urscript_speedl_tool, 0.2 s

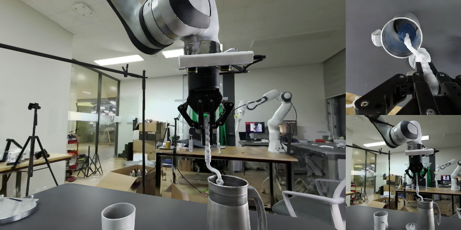R 80 28 382, 6 100 3, -100 5 5, 13. Camera 344, 0 -8 100, 100 -1 0

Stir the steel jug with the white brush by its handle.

speedl(in_tool([-0.012, -0.119, 0.005, -0.10, -0.02, 0.00]), a=5)
rq_move(255)
